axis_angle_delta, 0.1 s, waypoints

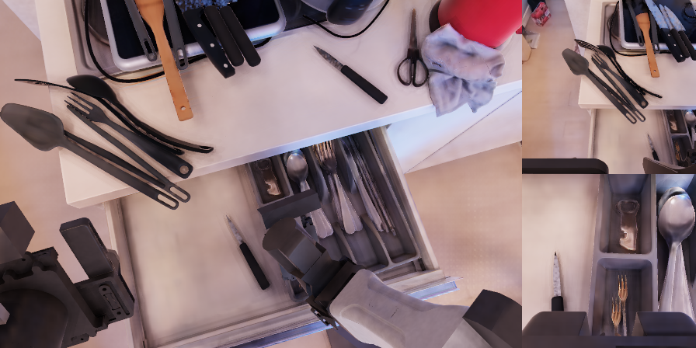R 315 -20 66, 51 14 -85, 13 -99 -8, 10. L 335 218 395, 71 3 -70, 4 -100 0, 74. Camera 287 39 792, 25 -6 -97, -25 -97 0

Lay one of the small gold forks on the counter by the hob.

right position: -0.5 -0.3 -0.9; rotation: -0.63 0.78 -0.01 1.5; gripper: 1.0
left position: 0.0 0.0 0.0
